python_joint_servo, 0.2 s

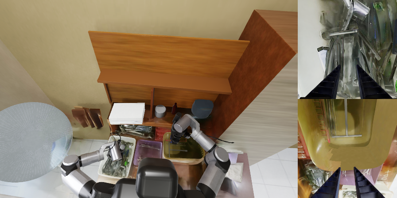R joints -77 -54 52 -86 -88 91 48, 428 -155 211, 0 8 -100, -100 0 0, 29. L joints -45 67 -60 -117 51 81 33, 318 287 47, 16 17 -97, -12 -97 -19, 36. Camera -45 6 1303, 62 3 -78, 6 -100 2
right.servo_j([-1.342, -0.947, 0.910, -1.498, -1.528, 1.588, 0.832])
right.gripper.move(0.029)
left.servo_j([-0.788, 1.175, -1.055, -2.036, 0.894, 1.410, 0.582])
left.gripper.move(0.036)

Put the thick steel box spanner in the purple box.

right.gripper.move(0.030)
left.servo_j([-0.781, 1.167, -1.062, -2.018, 0.885, 1.398, 0.588])
